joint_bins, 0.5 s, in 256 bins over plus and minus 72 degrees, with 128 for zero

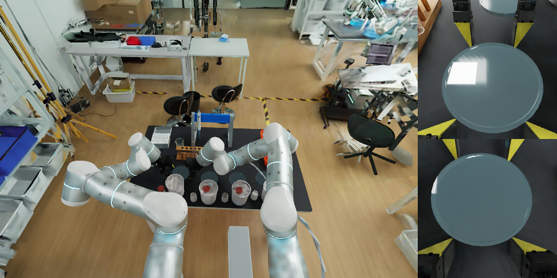R joints -107 11 -35 87 -53 76 47, 700 208 16, 1 47 -88, 100 -3 0, 60. L joints 95 74 42 92 47 44 13, 703 332 24, -1 -47 -88, -100 2 0, 61. Camera -98 51 1269, 67 2 -75, 4 -100 0

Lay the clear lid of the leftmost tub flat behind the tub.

128 134 131 132 123 125 129 181 130 131 126 128 126 125 130 180
